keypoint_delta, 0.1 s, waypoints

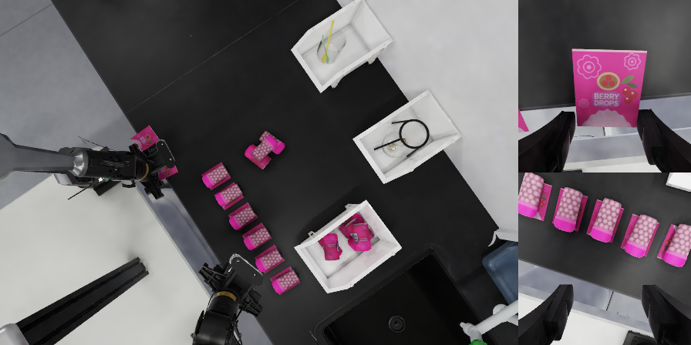R -56 786 -194, 10 98 19, 81 3 -59, 60. L -306 929 67, 0 100 0, 47 0 -88, 53. Camera 935, 0 100 7, 100 0 0

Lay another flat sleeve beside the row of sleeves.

R499500501506500496498499500 L521473507497501502502501494
